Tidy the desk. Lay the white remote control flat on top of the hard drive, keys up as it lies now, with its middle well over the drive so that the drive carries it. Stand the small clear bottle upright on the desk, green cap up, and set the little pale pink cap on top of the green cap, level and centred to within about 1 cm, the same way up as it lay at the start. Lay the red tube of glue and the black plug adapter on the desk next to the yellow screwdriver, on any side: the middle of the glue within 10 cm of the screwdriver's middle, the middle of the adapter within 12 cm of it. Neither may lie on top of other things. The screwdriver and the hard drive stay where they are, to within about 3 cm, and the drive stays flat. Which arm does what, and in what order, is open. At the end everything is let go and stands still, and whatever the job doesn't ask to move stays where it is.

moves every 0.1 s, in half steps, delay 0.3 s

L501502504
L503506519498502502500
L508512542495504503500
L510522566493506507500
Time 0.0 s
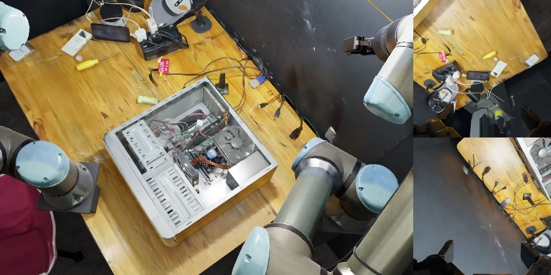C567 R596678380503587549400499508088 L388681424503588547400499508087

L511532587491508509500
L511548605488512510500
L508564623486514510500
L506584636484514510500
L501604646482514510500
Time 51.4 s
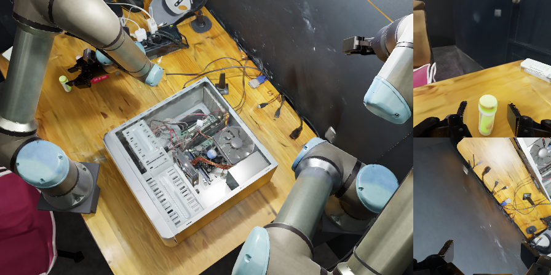C567 R596678380503587549400499508088 L368809445410542491490501600056

L520472503
L519472505
L518472505
L519472505
L520470503
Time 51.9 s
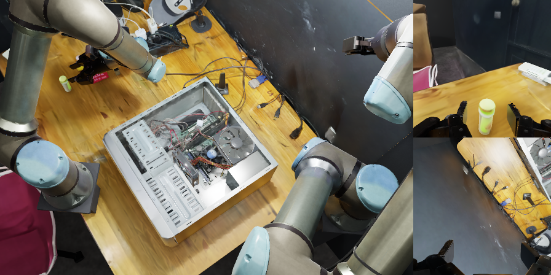C567 R596678380503587549400499508088 L372803446410542491490501600056

L514480502
L508490501
hold
hold
L500506500507494497500
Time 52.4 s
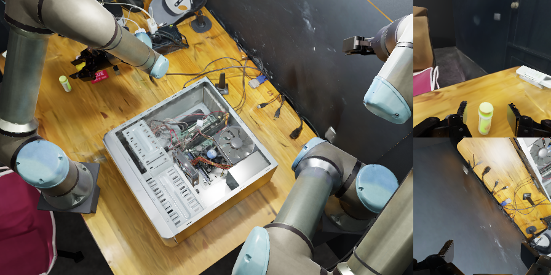C567 R596678380503587549400499508088 L375798446410542491490501600056

L494522499520476489500
L488546500540452476500
L487570508558428464500
L491584523571408458500
L495586548578394453500
L497576576580384449500
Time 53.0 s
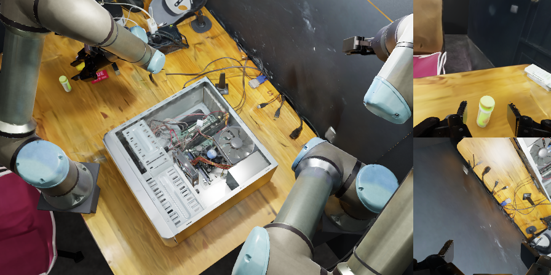C567 R596678380503587549400499508088 L374803446417553482471487595056

L493556602578384449500
L486532621572388450500
L476508624562400453500
L467490614553414457500
L466482592540436465500
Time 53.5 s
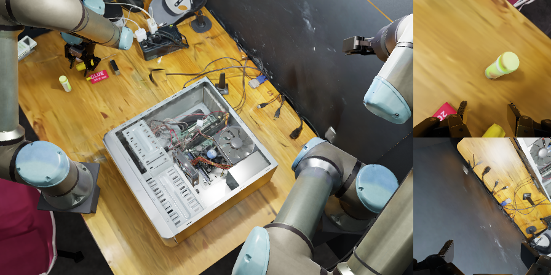C567 R596678380503587549400499508088 L374819461466591476407472524056

L475484559525460479500
L488492527509482491500
L495500505
hold
L498504498
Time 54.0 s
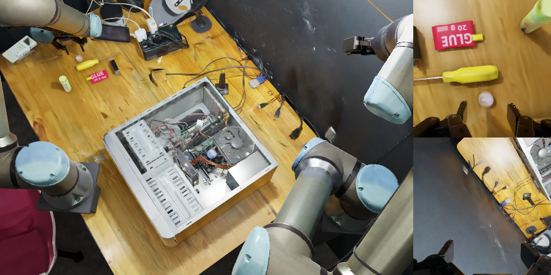C567 R596678380503587549400499508088 L368817481500600500406500467056

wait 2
L498512498
L500522498
L500530500
L500530500
L500530500
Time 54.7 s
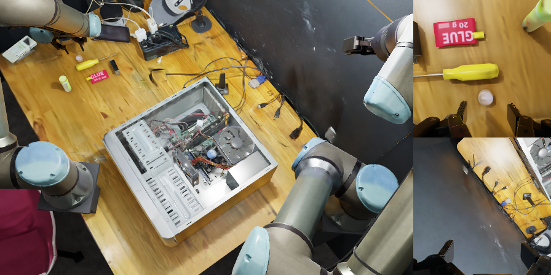C567 R596678380503587549400499508088 L368818482500600500406500465056

L500530500
L500530500
L502528502
L500526500
L502524502
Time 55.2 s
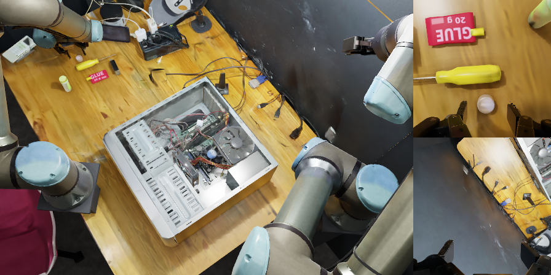C567 R596678380503587549400499508088 L368825481500600500406500465056

L500518500
L502514502
L500508500500502500460
L500504500500502500460
L500500500502500500460
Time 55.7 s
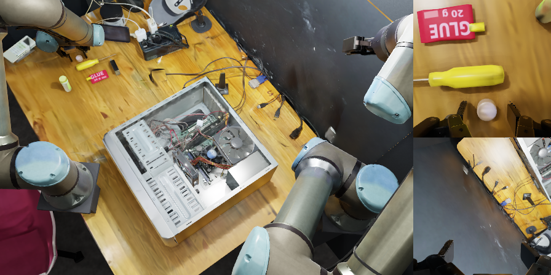C567 R596678380503587549400499508088 L368830482500600500406500465056

L502500500502500500473
L500500500500500500488
L500500500500500500488
L500500500500500500488
hold
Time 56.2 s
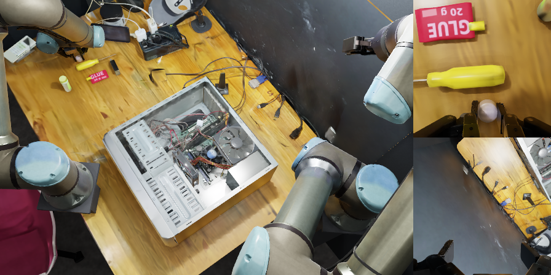C567 R596678380503587549400499508088 L368831482500600500406500465027

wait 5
L500490500
L500480500
L500470500
L502468502
L502468502
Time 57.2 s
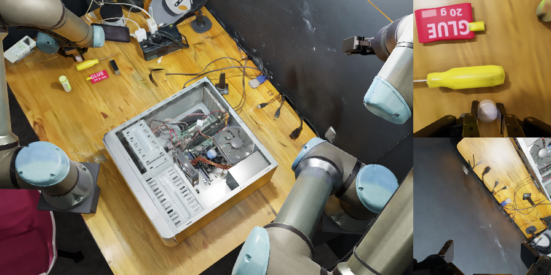C567 R596678380503587549400499508088 L368831481500600500406500466027

L502468502
L500468502
L500468502
L500468502
L500468502
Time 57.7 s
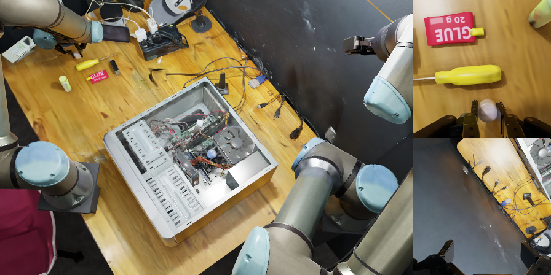C567 R596678380503587549400499508088 L368824481500600500406500466027

L500468502
L500468502
L500478500
L500488500
hold
